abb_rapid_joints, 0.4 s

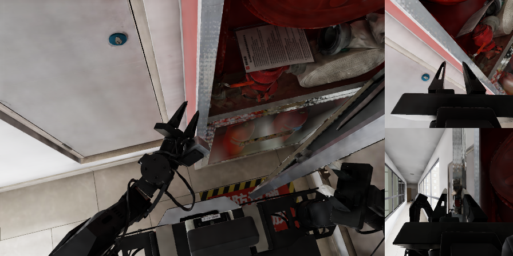R joints 87 46 -30 -60 -23 -18, 72 -181 399, 43 64 63, 83 -56 0, 31. L joints -52 99 -45 -55 16 43, 306 -7 198, 80 -60 0, -43 -58 -70, 35. Camera 51 46 862, 31 -7 -95, -23 -97 0
T_ROB_R: MoveAbsJ [86.6,45.5,-29.6,-60.0,-23.3,-17.9], vmax, fine, tool0;
T_ROB_R: g_MoveTo 31.3;
T_ROB_L: MoveAbsJ [-52.3,99.0,-44.9,-54.8,15.9,42.8], vmax, fine, tool0;
T_ROB_L: g_MoveTo 34.9;

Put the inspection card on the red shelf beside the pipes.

T_ROB_R: MoveAbsJ [86.6,46.2,-29.6,-64.0,-21.3,-18.3], vmax, fine, tool0;
T_ROB_R: g_MoveTo 32.3;
T_ROB_L: MoveAbsJ [-58.5,109.8,-57.5,-52.9,22.1,48.5], vmax, fine, tool0;
T_ROB_L: g_MoveTo 27.4;
